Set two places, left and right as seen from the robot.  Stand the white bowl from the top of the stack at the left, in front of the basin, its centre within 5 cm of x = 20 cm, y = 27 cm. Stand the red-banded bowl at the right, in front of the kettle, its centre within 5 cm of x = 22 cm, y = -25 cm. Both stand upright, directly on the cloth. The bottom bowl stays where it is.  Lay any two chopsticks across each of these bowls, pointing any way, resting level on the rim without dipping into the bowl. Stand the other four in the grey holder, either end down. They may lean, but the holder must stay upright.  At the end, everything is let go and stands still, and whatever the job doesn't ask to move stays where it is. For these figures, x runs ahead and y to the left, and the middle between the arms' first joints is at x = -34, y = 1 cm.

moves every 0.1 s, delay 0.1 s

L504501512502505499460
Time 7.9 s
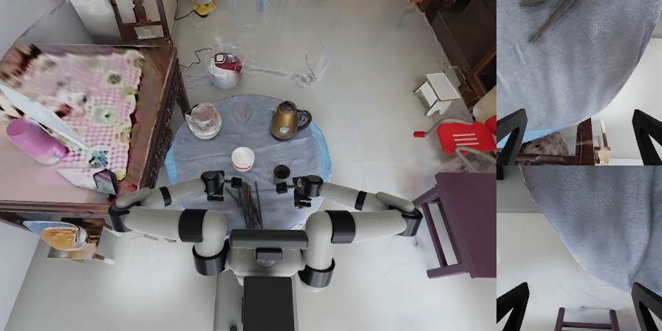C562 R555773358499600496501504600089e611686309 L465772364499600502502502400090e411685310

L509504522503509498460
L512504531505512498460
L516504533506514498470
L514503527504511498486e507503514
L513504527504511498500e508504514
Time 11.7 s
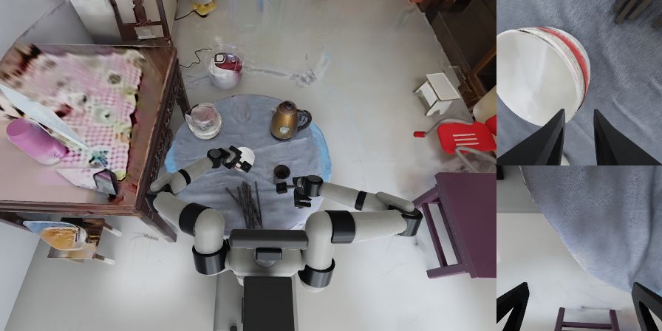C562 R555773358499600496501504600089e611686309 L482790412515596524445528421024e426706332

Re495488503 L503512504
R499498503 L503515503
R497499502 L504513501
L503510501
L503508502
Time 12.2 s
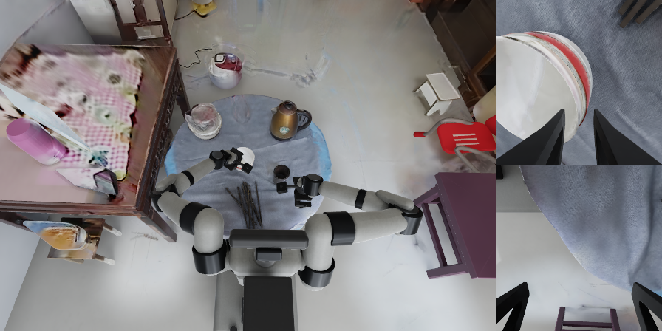C562 R556773358499600496501504600089e610684309 L483796413516596524445528421024e429710333

Re496491502 L501504502500500500476
Re496491501 L501502500499500500476
R501499502 L500499500500500500490
hold
hold
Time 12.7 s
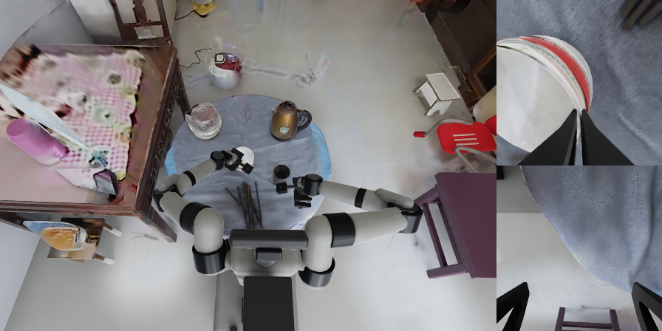C562 R555773358499600496501504600089e609682310 L484798414516596523445528422004e430712334

hold
R497501503501499500460 L500494500
R492501508501497500460 L501489500
R489502510502496501460 L500486500
R489502510502496501471 L499484501
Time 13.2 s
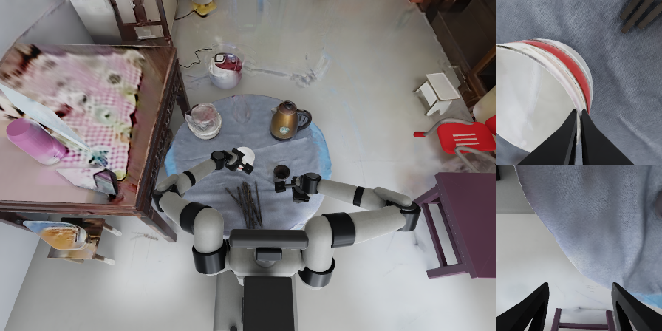C562 R553773361498600498499502600046e608683312 L485796413516596523444528422004e429711334

R490503509501497500486 L499483502
R493502508501497500500e493498510 L499488501
R492501508501497500500e493496510 L496489501
R492500509502497500500 L493489500
R488502509502496500500 L492486501
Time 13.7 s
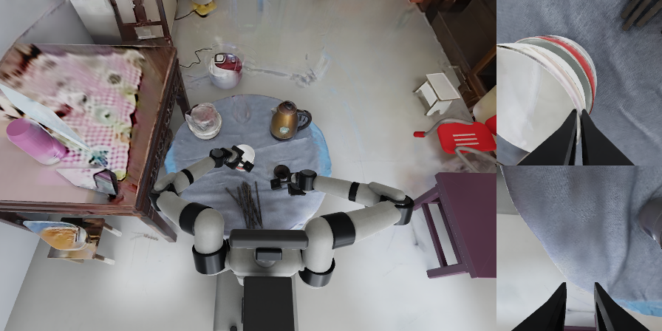C562 R549774366498600501493499600024e606683316 L484791413516596523444528422004e428708333

R489503510502497500500 L492485501500501500497
R490503511502497500500 L493485501
R490503510502496500500 L494484501
R490503509502496500500 L494484501
R490503508501496500500 L495484501
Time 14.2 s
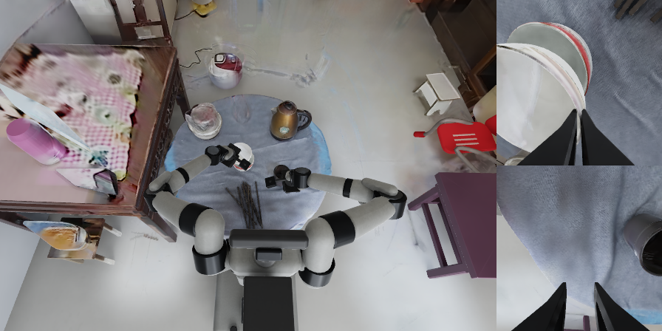C562 R543775370497600504487496599024e603686321 L481785413516596523444528422004e425704331

R490503509501497500500 L491488501501501500497
R490502510502497500500 L488492501
R489502509501496501500 L486495501500501500497
R490503509501496501500 L486495501
R491503510501496500500 L485495502501501500497
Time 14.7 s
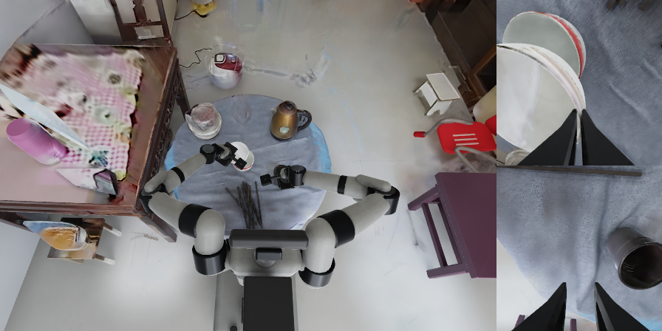C562 R538776376495600508481492598024e600688325 L476783412516596522442527423004e423701329

R490503508501496500500 L483495502
R489503509501497500500 L484494502501501500497
R490503508501497500500 L486494502
R490503508501496500500 L486496502
R490503508501496500500 L485497503501501499497
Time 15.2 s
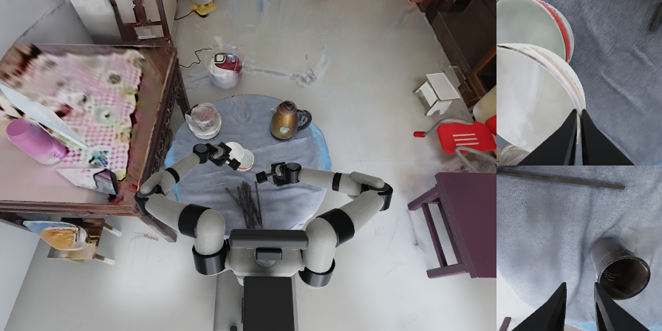C562 R533777381494599511476488596024e597690329 L470782411516596521440527424004e421700327

R490503509501496500500 L484498502
R490503509500496500500 L484499501
R490503509500497500500 L485500500500501500497
R490503509501497500500 L485500501
R489503508501496500500 L484500501
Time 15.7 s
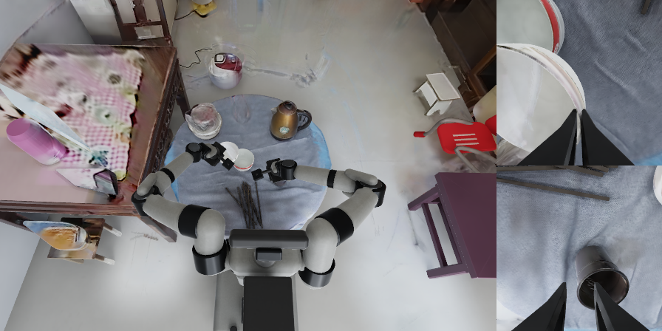C562 R528778387493599513470485594024e594692332 L463781412517596521439528426004e419698326

R490503508501496500500 L485500500501500500497
R491503508501497500500 L485502500500501500497
R491504508501497500500 L485503501
R490504508501496500500 L485504501501501500497
R489504508501496500500 L486504499
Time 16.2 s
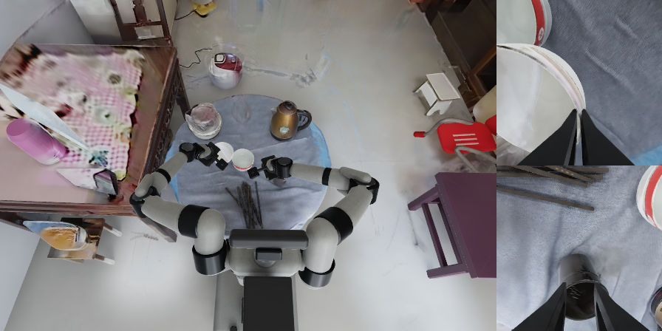C562 R522779391491598516465482592024e590694335 L457783411518596521437528427004e418698325

R490504509501496500500 L485504499
R490504509501496500500 L484504501500501500497
R490504509501497499500 L485504501
R490504507501497499500 L487504501
R490504507501496500500 L489505500501501500497
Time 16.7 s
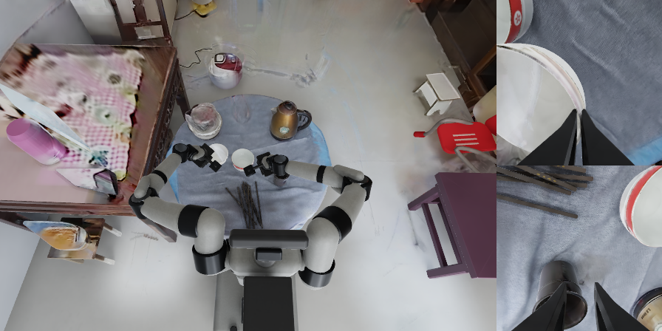C562 R517780397489598519459478589024e586697338 L450785411518596520436527428004e417699324

R491505508501496500500 L489506500
R491505509501497500500 L487507500501501500497
R489505508501497500500 L489507500
R489504509501496500500 L489507500500501499497
R490505509501496500500 L489507501
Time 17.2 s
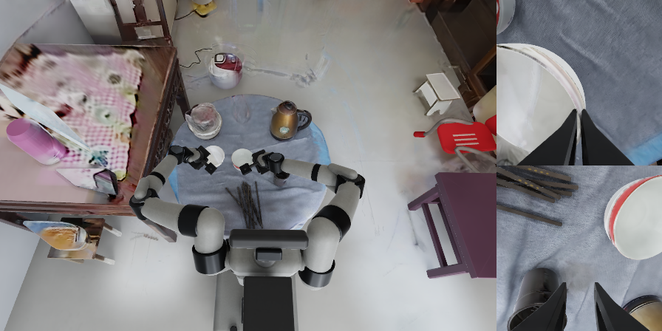C562 R512782402487597521454475585024e582699341 L444789410518596521434528430004e417701324

R492505508501497500500 L491507501500501500497
R492505506501497500500 L494506500
R494504504 L496504501
R495504504500498499500 L496504502501501499497
R496505505 L496505501
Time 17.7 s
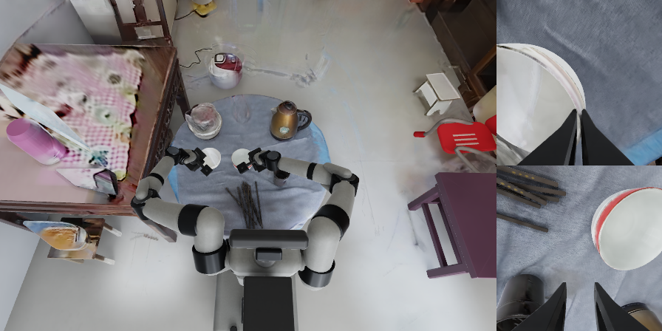C562 R508783405486596522450473583024e579702342 L439792410518596520433527430004e418703324

R496506504501499500500 L497505501
R496507502 L498505500
R497507503500498500500 L498504501
R497505504 L498503502
R498504504 L497503502501501499497
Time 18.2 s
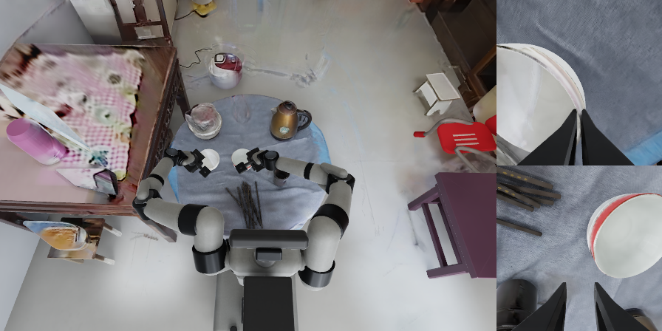C562 R506786407485596522448473581024e576704343 L437795409519596520433527431004e418704325

R497504503 L498503501
R497504503501499500500 L499502501
R497503503 L499503501
R498503503 L499502501
R498504503501499500500 L498502501
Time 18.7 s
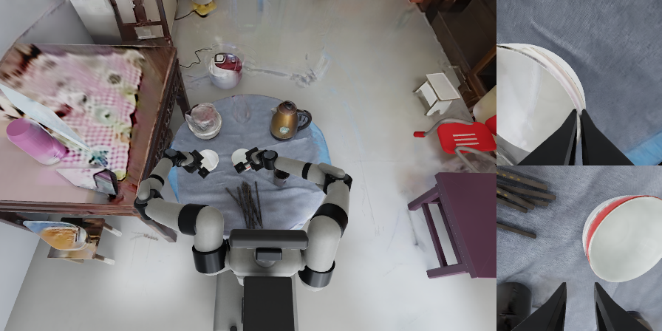C562 R505787408485596523448473581024e575705344 L436797410519596520433528431004e419706325

R497504504 L498502501
R497504503 L498503502500501500497
R497503503501499500500 L499503501
R497503503 L499503501
R498503503 L499502501
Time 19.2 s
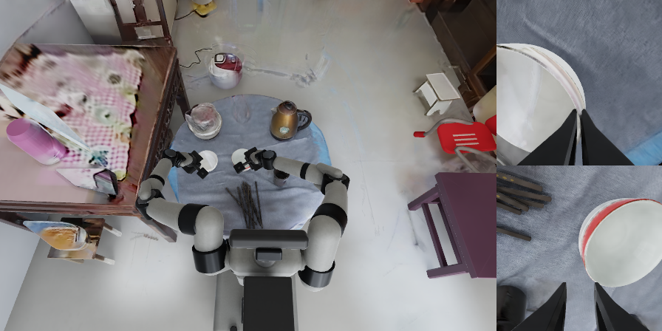C562 R503789410485596523447472580024e573706344 L435799409519596520432527432004e419707326

R499502502
L501499502
L502498502
L501498502
hold
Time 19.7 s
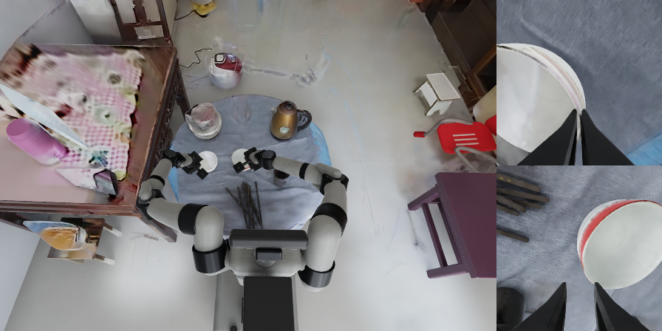C562 R503789410485596523447472580024e572707345 L435800409519596519432527432004e420708326

hold
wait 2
R497505502500499500500 L500503500
R495510503 L500505500
R493514502 L500506500
R494510501 L500505499
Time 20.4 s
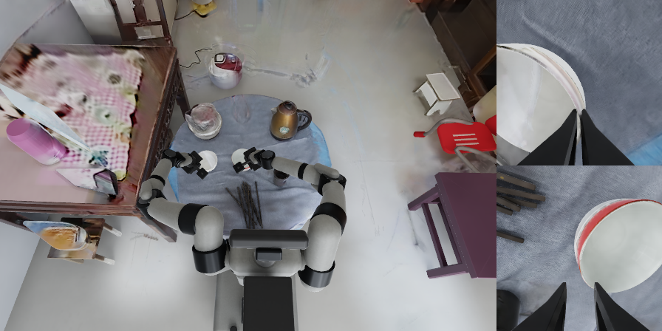C562 R502792412485596524446472579024e571709345 L434800410519596520432528432004e420708327

R495510501 L500505500
R497512503 L500506501
R497515503 L500507500
R497511501 L501505500
R497507501 L500504500
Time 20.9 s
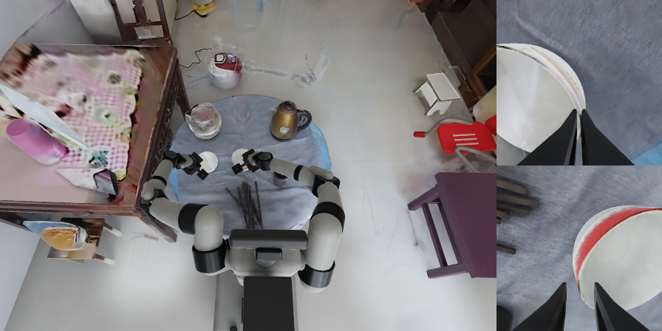C562 R501798413485596524446472579024e567712345 L434803410519596520432528432004e421710327

R497506501 L500504500
R499505501500500500477 L500503500500500500519
R499503499500500500477 L500501500500500500519
R499500500500500500491 L500501499500500500515
L499502498
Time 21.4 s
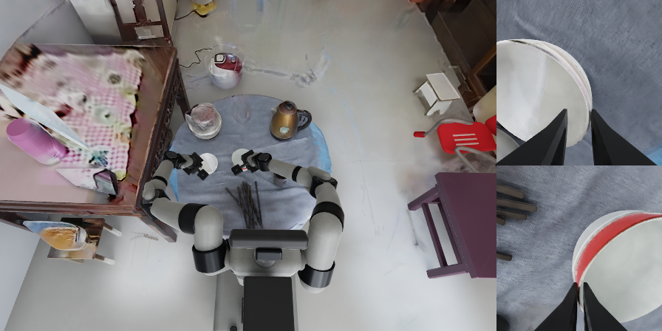C562 R500801413485596524446472579005e565714345 L435804410520596520432528432021e422711328

L499502498
L499502498
L499502498
R500493500 L499498497
R500487500 L499494497
R501484500 L499491497
R503483501 L496490498
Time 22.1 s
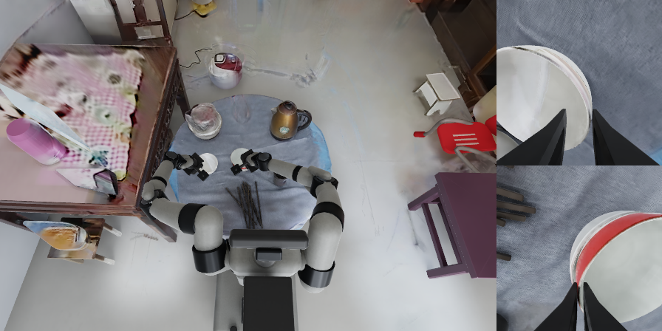C562 R498798413483596524445471578005e566713345 L435803409521596520432529433022e421710327

R505484500 L496488499
R506489500 L497490500
R507490501 L501494498500501501494
R508489500 L505497495499502502494
R510485500 L507496494
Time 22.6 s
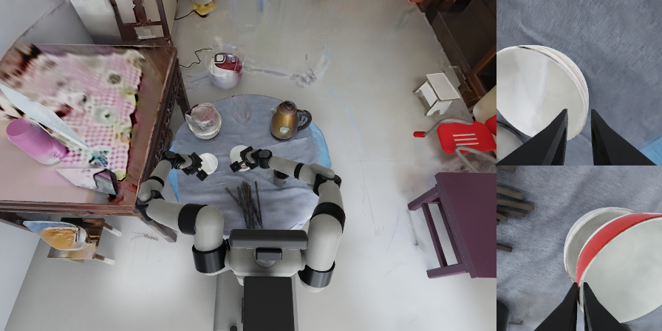C562 R498792413483596524445470578005e568709346 L435800407520596519431528433018e419707325

R510484501 L506494495500501501500
R510485501 L504494495500502502500
R510485501 L504495494
R510484501500500499496 L507495494499501501500
R509487501 L505496495
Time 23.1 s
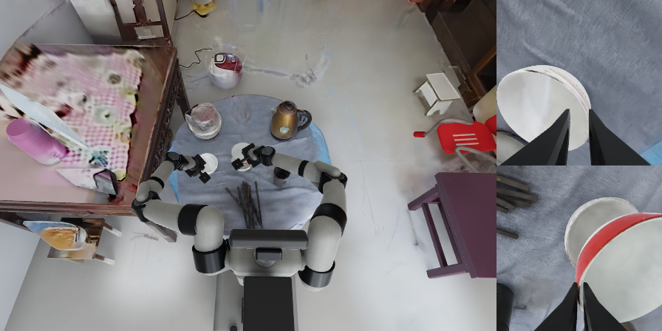C562 R501785413483596524445471578005e572705345 L439799404519597518428526436016e417705323

R513492501 L504497496500501501500
R516495500 L506499495500502502500
R519495501 L507499494500502502500
R518495501499499500496 L508499494499502502500
R517495501 L506498494499502502500
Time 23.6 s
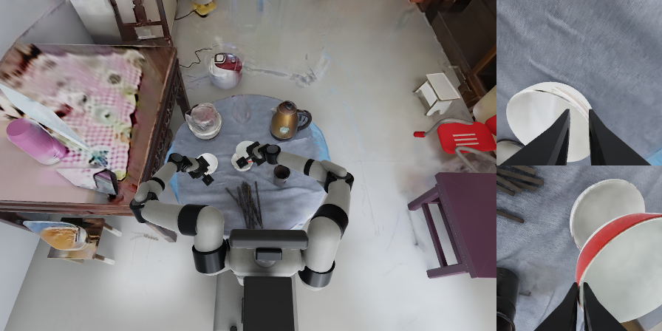C562 R507782413484596524444471578005e576702344 L444799401519597516425525438016e416704322

R518494501 L507498495
R518494501 L507499494500502502500
R515494501 L505499495
R515495502500499500496 L505499495499502502500
R515495502 L506499495
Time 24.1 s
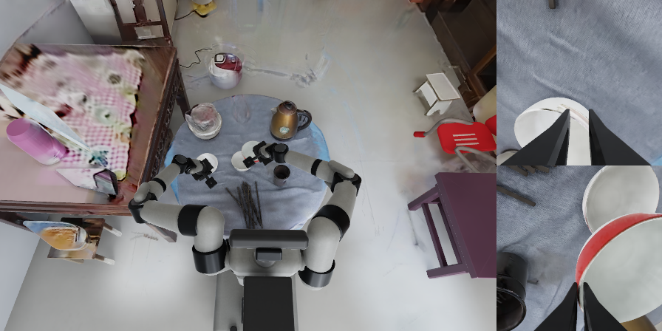C562 R514781413484596523443472577005e581700342 L448799398518597514423523441016e416703321

R518496502 L507499494499502502500
R518496502 L508499493499502502500
R516496502 L507499494500502502500
R516496502501499500496 L507499494500502502500
R516496502 L506499494500502502500
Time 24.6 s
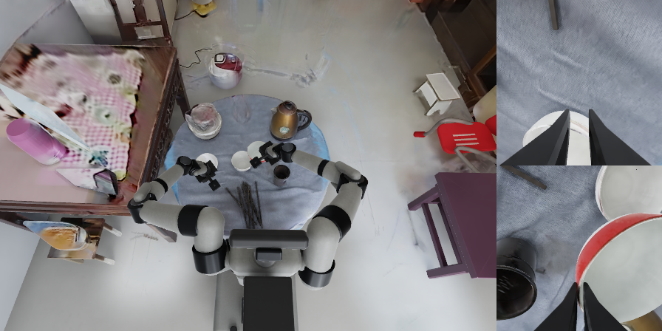C562 R522781413484596523442472577005e585698340 L452799395517598513420521444016e416702321

R515495503 L505499495500502502500
R516496503 L505499495500502502500
R515496503501499501496 L505499494499502503500
R517496503 L506499494499502502500
R518496503 L507499495500502502500
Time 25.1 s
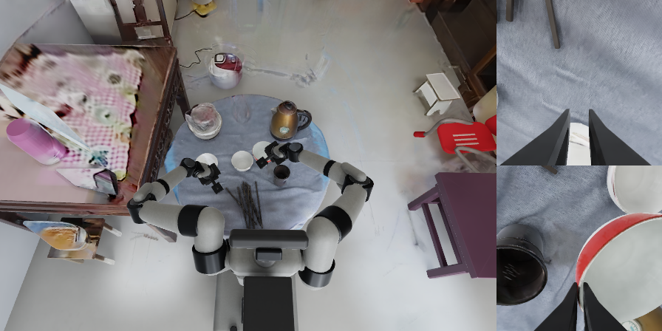C562 R528781413483596522440472575005e588697338 L456799391515598511417519447016e416701321

R519497503 L508499495
R518496503500500500496 L508500493499502502500
R517496503 L506499494499502502500
R517496503 L506499495500502502500
R518496503501500500496 L508499495500502502500
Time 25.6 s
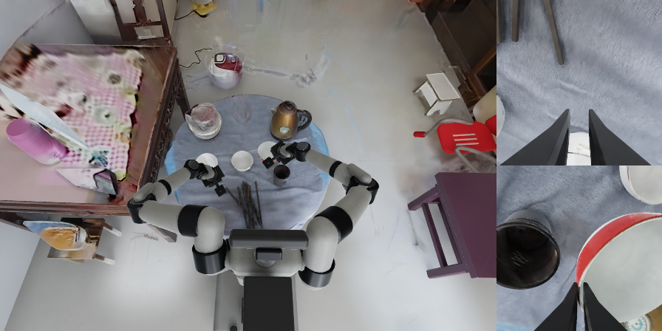C562 R535781413483596522439472575005e591696335 L460799388514599509415517450016e416701321

R517496503 L507500494499502502500
R518496504 L508499495500502502500
R519496504 L508499495500502502500
R519496504501500501496 L509499494500503502500
R519497503 L508500495500502502500
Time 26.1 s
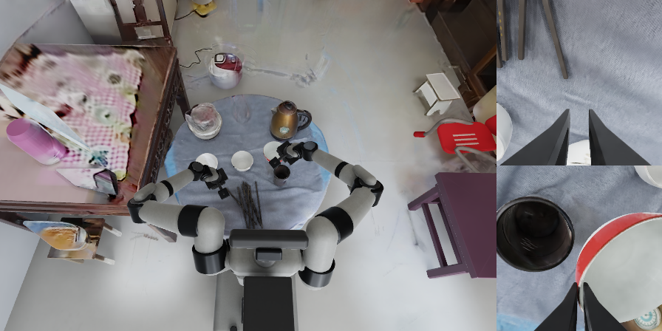C562 R542780413482596522439472574005e593694333 L464800385511599508413514453016e416701320

R519498503 L511499494499502501500
R517498502500500500496 L509499495499502501500
R517498502 L509499495500502501500
R518499502501499500496 L510499494500502502500
R519499502 L510499493500503502500
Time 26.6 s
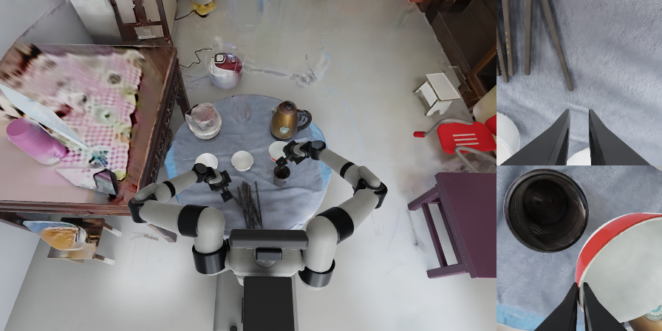C562 R549780414481596521438472573005e596694332 L468800382510599507411512455016e416701321

R520499502 L510499495500503501500
R519500502 L509499495500502502500
R519499502501500500496 L510500494499502502500
R519499502 L511499494499503501500
R517499502 L509499495
